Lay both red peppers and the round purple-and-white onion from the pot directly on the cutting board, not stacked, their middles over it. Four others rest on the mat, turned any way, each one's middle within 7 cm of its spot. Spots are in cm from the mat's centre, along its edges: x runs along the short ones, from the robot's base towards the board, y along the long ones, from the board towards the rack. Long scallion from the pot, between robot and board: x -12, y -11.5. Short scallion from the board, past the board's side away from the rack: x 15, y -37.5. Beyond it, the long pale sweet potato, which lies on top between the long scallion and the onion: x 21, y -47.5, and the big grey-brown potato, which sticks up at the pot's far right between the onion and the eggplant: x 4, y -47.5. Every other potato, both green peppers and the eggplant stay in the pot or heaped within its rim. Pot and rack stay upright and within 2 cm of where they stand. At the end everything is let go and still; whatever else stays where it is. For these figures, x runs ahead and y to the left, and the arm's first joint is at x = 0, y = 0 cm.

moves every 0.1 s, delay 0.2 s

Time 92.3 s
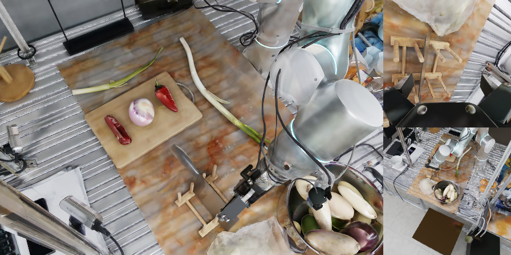C563 R541706292459588474550545574095e568558413

R612495484492484501500e521501497
R598496493493486500500e518501498
R581498500494489499500e515500500
R559500503496492499500e511500500
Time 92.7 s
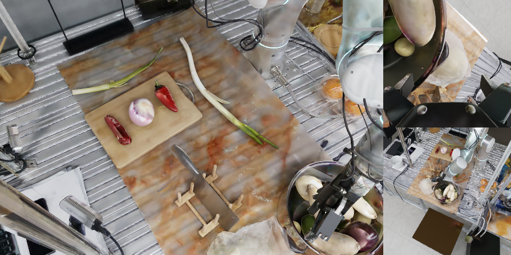C563 R585703283465582455534556576095e575558412

R534501504498495500500e507500500
R513501502e503500499
R502501501
hold
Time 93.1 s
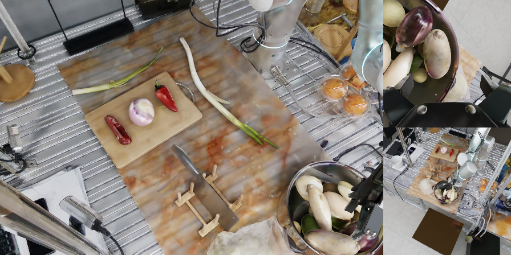C563 R601702283470581449529559576095e578558412

hold
hold
R500507500500500500476
R501513499500500500476
R499518499501500500476
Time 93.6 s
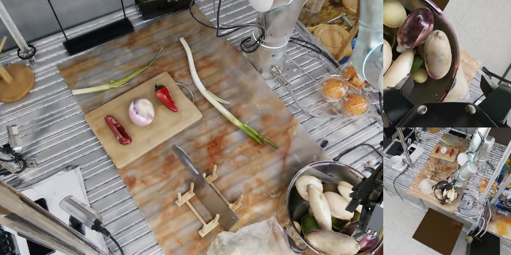C563 R602703283470580449529559576095e579558411

R497518499501500501491
R497512499
R498511497
R498511495
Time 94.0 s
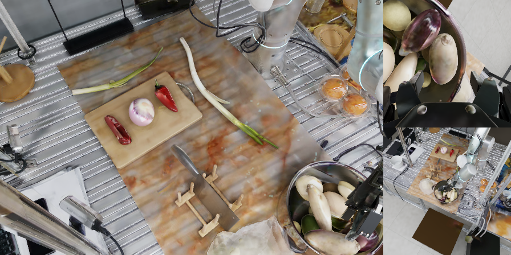C563 R601709283469581449528558576071e580560407

R496513495
R495512496
R496511496
R497510496
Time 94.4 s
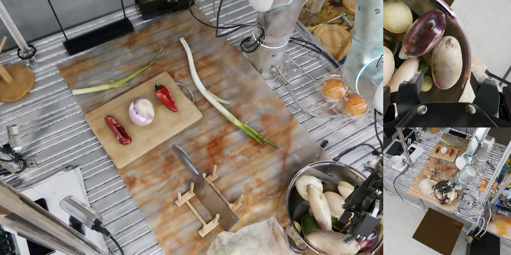C563 R601713282470581449528559576071e582561404

R497508496
R496507496
R496506495
R496505495
